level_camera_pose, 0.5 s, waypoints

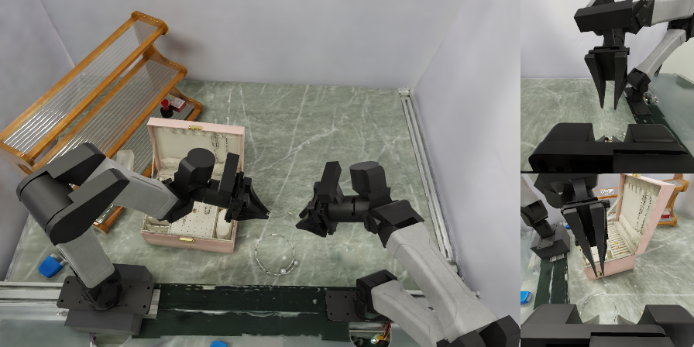R 134 781 344, -83 52 22, 34 14 93, 28. L 43 775 358, 97 20 -14, -13 -4 -99, 10. Camera 922, 4 85 52, 100 -4 0
R534695336417552522534514593028 L511694340597520486487496401010

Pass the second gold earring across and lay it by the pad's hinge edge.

R539704344454583530578522558027 L487698345589544486485497401006
